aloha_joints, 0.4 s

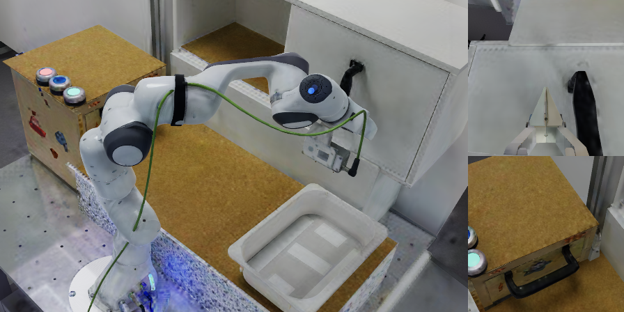R joints -13 -13 -27 -108 28 130 -6, 514 -363 376, 71 -1 -71, 2 100 0, 0. Camera -614 -856 1267, 59 47 -66, 66 -75 6
[-0.227, -0.229, -0.468, -1.889, 0.486, 2.268, -0.099, 0.00]

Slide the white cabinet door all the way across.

[-0.182, -0.156, -0.438, -1.810, 0.475, 2.275, -0.033, 0.00]
